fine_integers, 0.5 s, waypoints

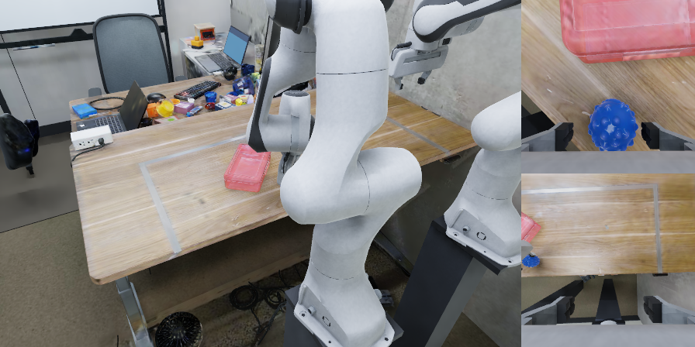R 327 -262 315, 1 0 -100, -4 -100 0, 78. L 387 117 55, 1 1 -100, 70 -71 0, 77. Camera -352 624 727, 71 -39 -59, -48 -88 0
32741,-26162,31455,31372,-556,133,7800,38726,11678,5493,-28957,-11937,-201,7684

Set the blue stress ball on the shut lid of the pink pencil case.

32737,-26162,31452,31372,-556,130,7800,39544,11300,3337,-29032,-11999,-163,7796
